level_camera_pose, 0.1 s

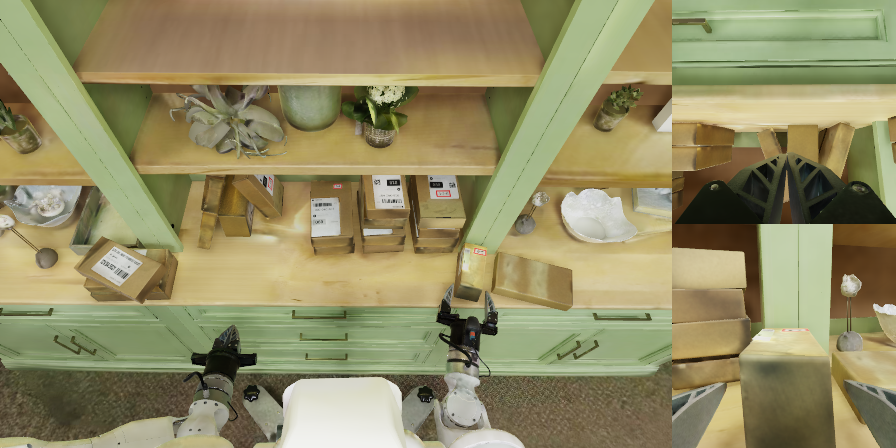R 339 1033 448, 25 0 97, 97 1 -25, 86. L -265 1013 349, 1 40 91, -100 -1 2, 0. Camera 1085, -1 84 54, 100 1 0
R585758362525500597597501475086 L434753337501540591400499502000

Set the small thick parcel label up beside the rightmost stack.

R586758365525500597597500475086
